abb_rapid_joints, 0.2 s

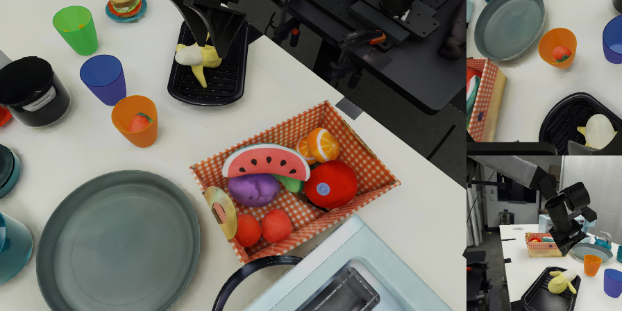R joints -22 113 91 -39 -26 -7, 440 -105 140, 57 24 -78, -5 -94 -33, 61. Camera 698 233 556, -31 -34 -89, -75 66 1
MoveAbsJ [-22.4,113.3,90.8,-38.6,-26.2,-6.6], vmax, fine, tool0;
g_MoveTo 60.7;

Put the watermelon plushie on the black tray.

MoveAbsJ [-14.4,108.4,85.7,-33.1,-11.9,7.1], vmax, fine, tool0;
g_MoveTo 66.5;
